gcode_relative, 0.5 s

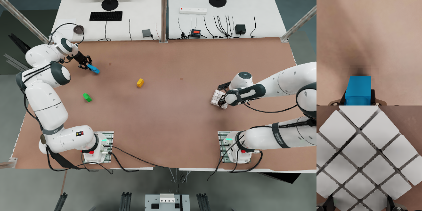R 290 -488 28, -19 -6 -98, 32 -95 0, 72. L 657 667 42, -15 -30 -94, 88 -48 1, 33. Camera -46 36 1054, 31 2 -95, -1 -100 -2

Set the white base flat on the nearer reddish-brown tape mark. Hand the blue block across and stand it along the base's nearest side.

T1 G91 G1 X33.1 Y43.2 Z15.6 A-0.1 B0.0 C4.2 S31.6
T2 G91 G1 X-19.2 Y-33.4 Z54.3 A0.1 B-0.2 C0.6 S0.0
